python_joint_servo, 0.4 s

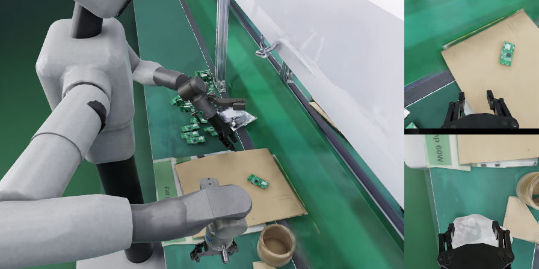R joints 77 106 -95 -113 9 3 71, 232 -424 142, 0 20 -98, 100 0 0, 72. L joints -20 28 49 -112 -77 49 49, 409 12 69, 53 -36 -77, -43 -89 12, 43. Camera 131 -784 869, 15 73 -67, 98 -20 0
right.servo_j([1.350, 1.855, -1.656, -1.969, 0.164, 0.056, 1.248])
right.gripper.move(0.072)
left.servo_j([-0.345, 0.490, 0.853, -1.959, -1.352, 0.856, 0.863])
left.gripper.move(0.043)

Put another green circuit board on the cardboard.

right.servo_j([1.244, 1.853, -1.570, -1.969, 0.187, 0.050, 1.223])
left.servo_j([-0.167, 0.638, 0.708, -2.100, -1.425, 0.734, 0.906])
left.gripper.move(0.042)
